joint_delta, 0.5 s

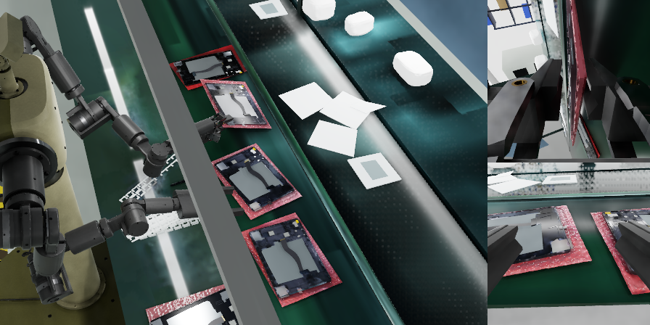R joints -104 107 76 -112 -25 28 6, 618 -159 68, 96 6 -29, 6 -100 -1, 78. L joints -114 -115 152 -45 61 93 -3, 684 217 55, 79 54 -29, -34 -1 -94, 16. Torso joints 50. Base. Head 0 47. Camera 287 -1340 1486, 20 67 -71, 96 -28 0

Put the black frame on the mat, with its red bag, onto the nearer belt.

R514479476500458520557500 L500501475423463506554518 B500500500
